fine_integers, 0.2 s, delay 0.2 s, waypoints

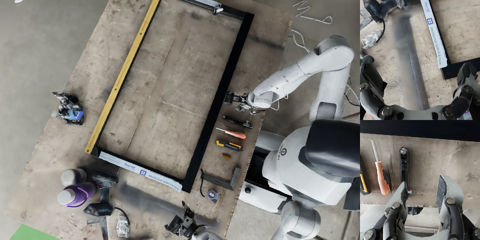R 348 -211 156, 28 4 -96, 11 -99 0, 48. L 482 433 259, 80 -18 -57, -23 -97 -2, 120. Camera 541 211 1451, 6 -17 -98, -94 -35 0
34793,-21126,15600,-30859,-1714,-4382,4788,48233,43292,25873,26879,-3316,14086,12020

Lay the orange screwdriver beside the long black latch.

done
